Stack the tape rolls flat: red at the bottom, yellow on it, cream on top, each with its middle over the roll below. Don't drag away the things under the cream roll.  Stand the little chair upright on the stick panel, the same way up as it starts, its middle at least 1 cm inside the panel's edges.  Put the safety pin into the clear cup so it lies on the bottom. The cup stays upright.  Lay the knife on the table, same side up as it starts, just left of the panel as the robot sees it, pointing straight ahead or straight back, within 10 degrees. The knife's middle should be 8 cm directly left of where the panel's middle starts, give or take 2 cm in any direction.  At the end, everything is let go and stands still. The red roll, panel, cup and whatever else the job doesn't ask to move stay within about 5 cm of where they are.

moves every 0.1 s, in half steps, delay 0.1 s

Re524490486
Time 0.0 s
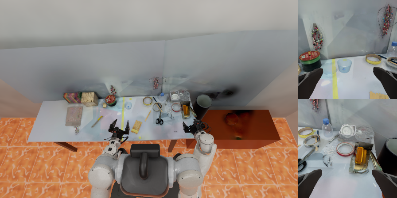C559 R567773363479557580597500525083e553764244 L443772366516524596599498484083e425751226

Re549478472
R499506496e558470468
R499508494e557466470
R499506496e558464474
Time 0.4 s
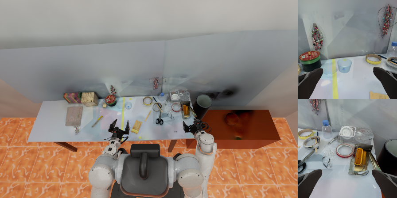C559 R567773363479556580597501525083e562759240 L443772366516524596599498484083e425751226

R499504496e558460476
R499506496e566452476
R499508496e559454480
R501506498
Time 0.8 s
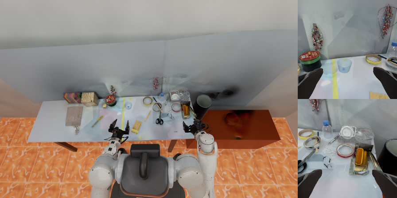C559 R567773363479556580597500526083e570754237 L443772366516524596599498484083e425751226

hold
hold
hold
hold
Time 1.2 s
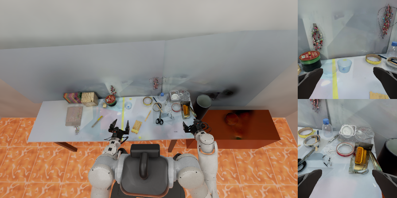C559 R567773363479557580597500526083e573752236 L443772366516524596599498484083e425751226

hold
hold
hold
hold
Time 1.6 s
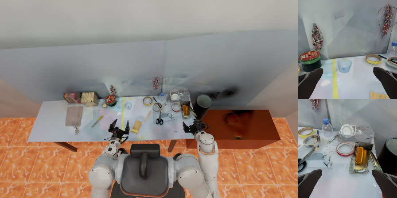C559 R567773363479557580597500525083e574751236 L443772366516524596599498484083e425751226

hold
R482506512498500499500
R463512525496500499500
R427522550489500498490
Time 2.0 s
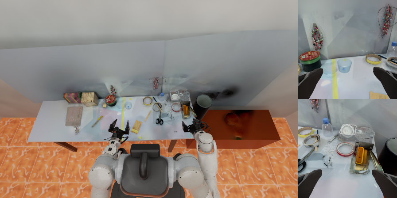C559 R563775365480558579597500525083e574753241 L443772366516524596599498484083e425751226

R403530570487500497490
R384526582487496497487e532528630
R380530585485496497492e568496651
R380540585482496494489e550490669
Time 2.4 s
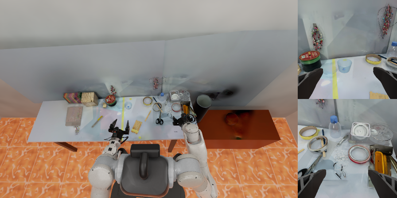C559 R544781380481565574597502524066e575759263 L443772366516524596599498484083e425751226

R375544589482496492492e502498678
R377536590484496491488
R381528589487498495492
R385528586487498495488
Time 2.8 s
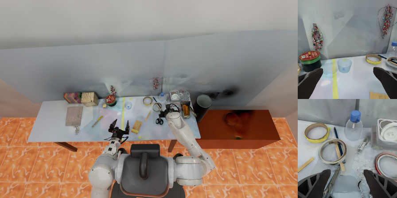C559 R519790397483575564597501524052e572759293 L443772366516524596599498484083e425751226

R386532586486498493492e407480622
R388532585484498493488
R391530587487500495492
R394530584487500495489
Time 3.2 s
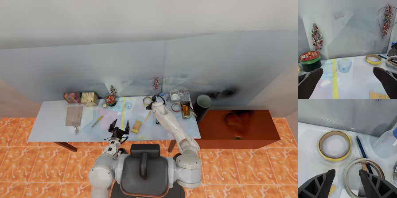C559 R496797414485582556597501524037e551753316 L443772366516524596599498484083e425751226

R397530579487500495492e387406598
R426520562491500496493e409408575
R459508546494500493500
R485504524
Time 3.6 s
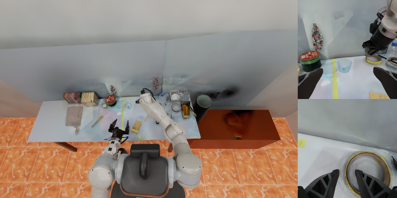C559 R479803426487586549597501525027e533740331 L443772366516524596599498484083e425751226

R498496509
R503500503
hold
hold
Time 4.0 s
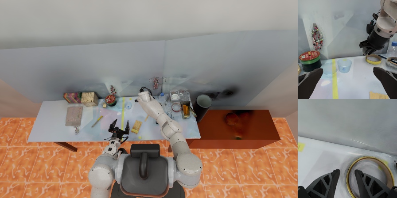C559 R479803427488587548597500524027e529736333 L443772366516524596599498484083e425751226

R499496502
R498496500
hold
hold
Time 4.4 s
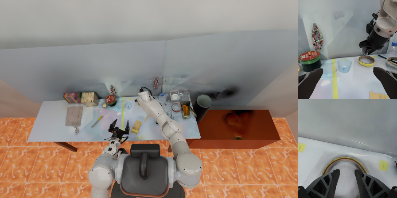C559 R478803427488587549597500525027e529736333 L443772366516524596599498484083e425751226

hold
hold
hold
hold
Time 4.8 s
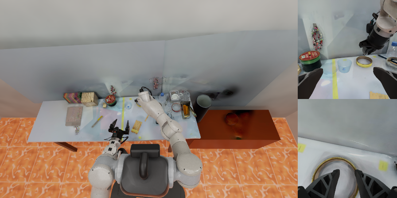C559 R479803428488586549597500525027e529736333 L443772366516524596599498484083e425751226

hold
R487502495500496500500
R473502488500490500500
R446500478500482500500
R430500473500476500500
R439498477500480500500
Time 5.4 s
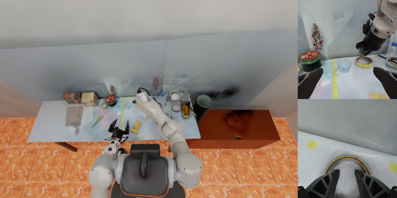C559 R469803424482586547594501535027e527736333 L443772366516524596599498484083e425751226

R463500484500486498500
R482502492500492498500
R495500497
hold
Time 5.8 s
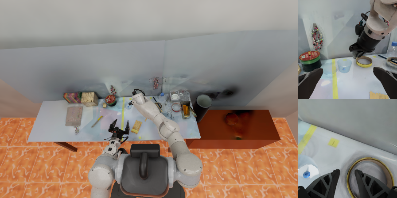C559 R464803422479586546591500541027e525735333 L443772366516524596599498484083e425751226

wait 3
R503518497
R505532497
R506540499
R502536500
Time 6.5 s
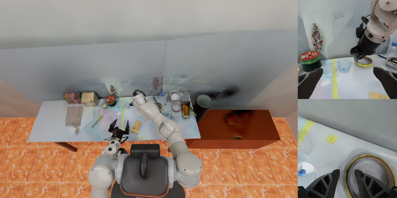C559 R465807422480587546591500541027e524735332 L443772366516524596599498484083e425751226

R500522500500500500473
R498508500500500500474
R497498503500500502487
R497496503
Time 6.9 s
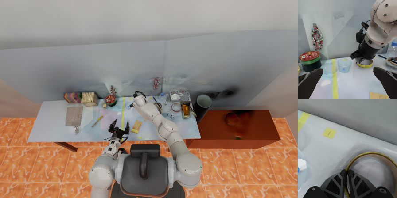C559 R465811421480587545591500542005e523735332 L443772366516524596599498484083e425751226

R499476504
R499456502
R498448499
R496448499e525488513
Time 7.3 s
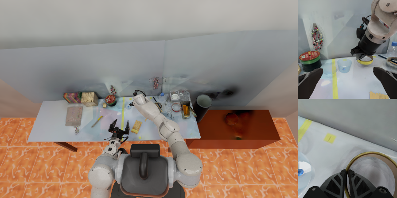C559 R466803422480587546591499541005e526735333 L443772366516524596599498484083e425751226

R496470499e517486510
R501486504
hold
hold
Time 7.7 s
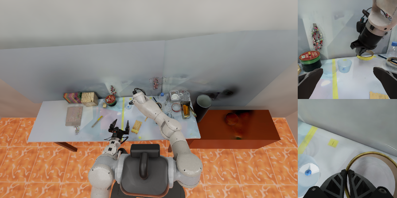C559 R465800421479587545591500541005e530734334 L443772366516524596599498484083e425751226

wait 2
R523498493500502500497
R544494486
R582490471500504500497
R607482459500506502497
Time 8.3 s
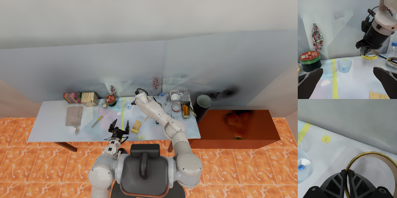C559 R475798419481587546592499539005e540738331 L443772366516524596599498484083e425751226

R626484458499508502497e633528463
R628486460499506502497e631508463
R637490470502508500497
R637498472502508500497
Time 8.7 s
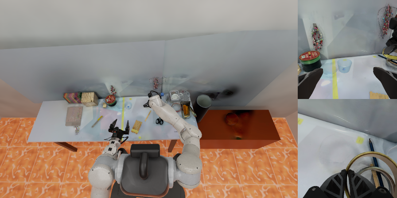C559 R503796411483587547594500534005e564742324 L443772366516524596599498484083e425751226

R638510482500510500497
R638518493500510500497
R635524499502510501497e582458465
R630528505502510501497e571452469
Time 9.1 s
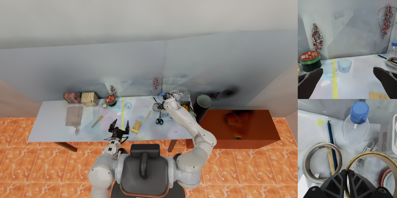C559 R531799409486586548596501527004e581739315 L443772366516524596599498484083e425751226

R587534504500506498497
R542538505
R511532502
R504524501
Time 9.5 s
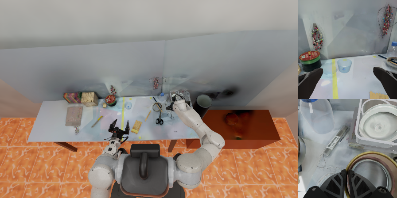C559 R543806409488587548597500525004e588735312 L443772366516524596599498484083e425751226

R498512500500502500523e504488507
R498502500500502500523e506482509
R503496503502500500516
R501496504
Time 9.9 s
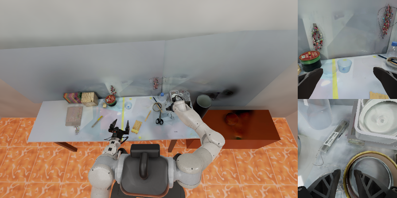C559 R543807409488587548597500524026e589734313 L443772366516524596599498484083e425751226

hold
hold
hold
hold
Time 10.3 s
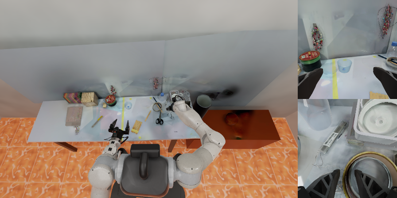C559 R543807409488587548597500524026e589733313 L443772366516524596599498484083e425751226

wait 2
R496482501
R492462500
R449462504501502496500
R409472505503504493500
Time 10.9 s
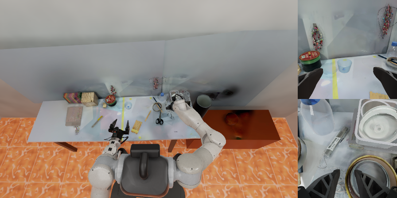C559 R540801410491586550598498522026e586734315 L443772366516524596599498484083e425751226

R369490502503504493500
R369506504504506491500e413528549
R369514502503506495500e408522546
R382512503503506493500
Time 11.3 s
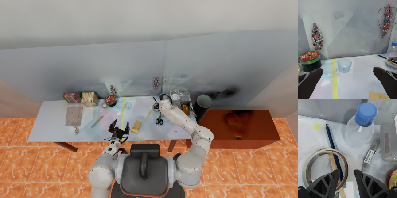C559 R513801411497585553598492518026e571739323 L443772366516524596599498484083e425751226

R415508503501504496500
R441506501499502496500
R480504503
R491502498
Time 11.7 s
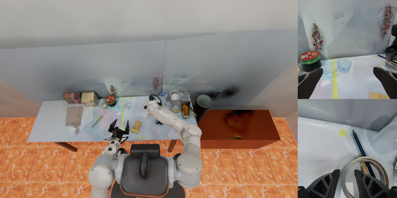C559 R500802412500585553598490516026e559741327 L443772366516524596599498484083e425751226

R504504501
R502502500
R502502500
hold
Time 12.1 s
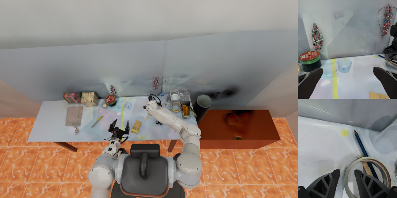C559 R500802412501585553598489516026e558741327 L443772366516524596599498484083e425751226

hold
R504518499
R508532498
R509540496
R505538497
R503524497500500500474
